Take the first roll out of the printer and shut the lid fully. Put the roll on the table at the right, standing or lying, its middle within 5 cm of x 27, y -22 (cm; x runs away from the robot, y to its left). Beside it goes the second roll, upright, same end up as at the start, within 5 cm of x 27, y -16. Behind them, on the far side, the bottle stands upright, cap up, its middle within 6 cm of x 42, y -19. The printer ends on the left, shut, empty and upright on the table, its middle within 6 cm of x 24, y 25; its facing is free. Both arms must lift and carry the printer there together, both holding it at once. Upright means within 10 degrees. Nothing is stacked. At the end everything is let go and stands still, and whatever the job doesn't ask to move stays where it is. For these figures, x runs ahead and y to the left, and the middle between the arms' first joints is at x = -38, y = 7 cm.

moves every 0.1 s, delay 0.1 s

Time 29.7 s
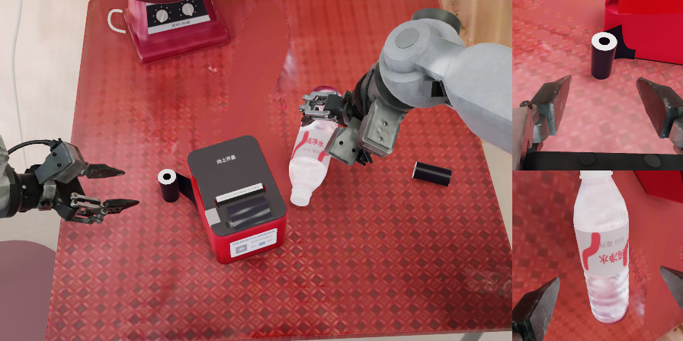C558 R527710393475591532409466525088e594605300 L452715375573557537546499411059e384664258

L501498501
hold
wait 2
R497512504 L510508505
R494524508 L520515510
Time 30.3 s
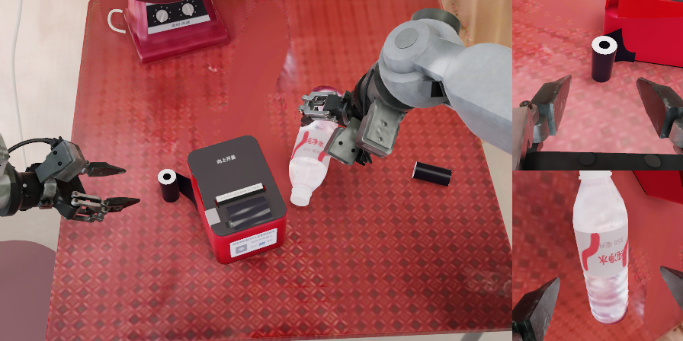C558 R527710394475591532409466525088e593605300 L452714376573557537546500411059e384665259

R495521505 L516513506
R496520504 L512512506
R496519507 L510513509
R496522505 L516513507
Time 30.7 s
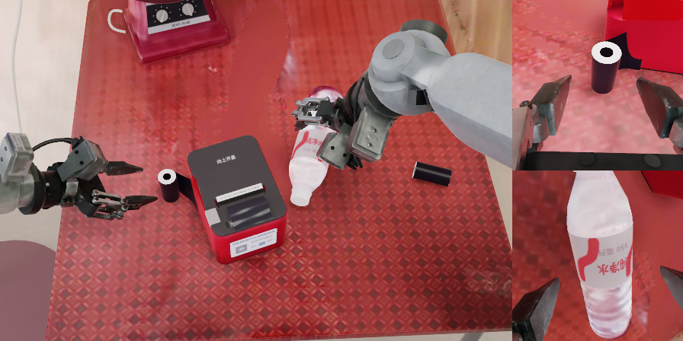C558 R525717396475591532410466525088e590610303 L459719379573557537546500411059e388667262

R498514502 L508508504
R499511502 L505507504
R498510503 L505507505
R498511503 L507508504
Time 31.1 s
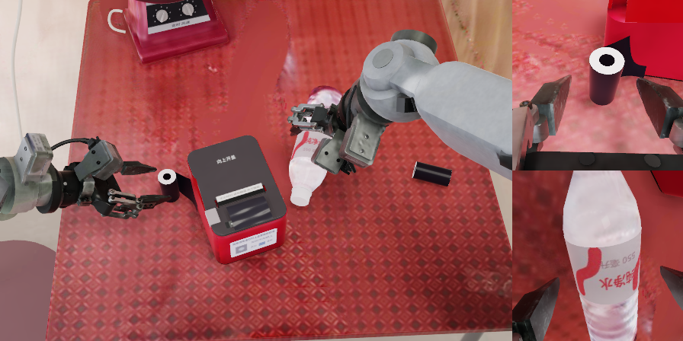C558 R524722398475591532410466526088e587613304 L463722381574557537546499411059e391669265

R498510502 L505507503
R499509502 L504506503
R499508501 L504505502
R499508501 L504505502
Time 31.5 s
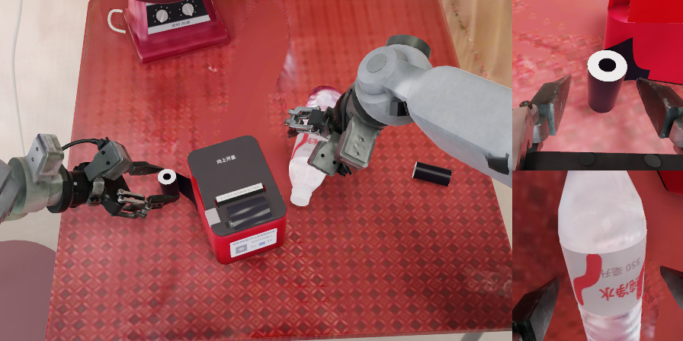C558 R523725399475591532410466526088e585615305 L466724382574557537545499411059e393670266

R498508501 L503505503
R499506501 L502505502
R500504500 L500503501
R501502500 L499502500
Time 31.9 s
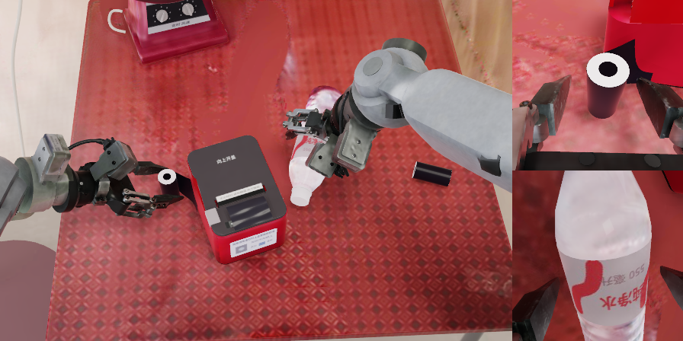C558 R522727399475591532410466526088e584617306 L467725383574557537545499411059e394670267

hold
hold
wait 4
R500500500500500501460 L501500500500500501460
R500500500500500501460 L501500500500500501460
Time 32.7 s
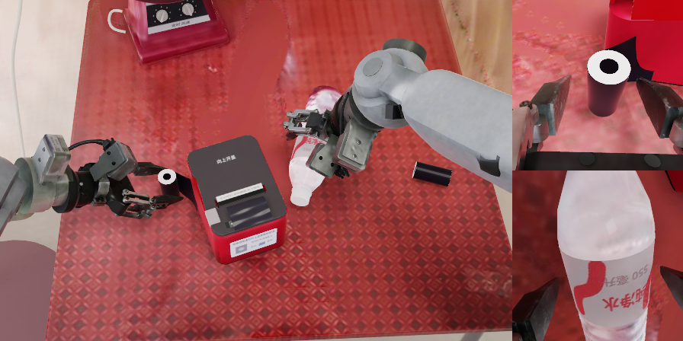C558 R523728400475591532409466525084e584617306 L467726383573557537546500411054e394670267

R501500500500500500469 L501499500500501500468
R501500500500500500488 L500500500500500500487
R501500500500500500490 L500500500500500500490
R500500500500500500490 L500500499500500500490
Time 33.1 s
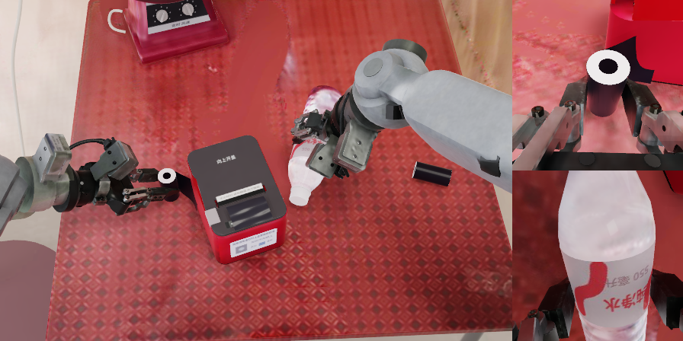C558 R522728399474591532410466525059e584617306 L467725383573557537545500411028e394670267

R500500500500500500490 L500500499500500500490
hold
hold
hold
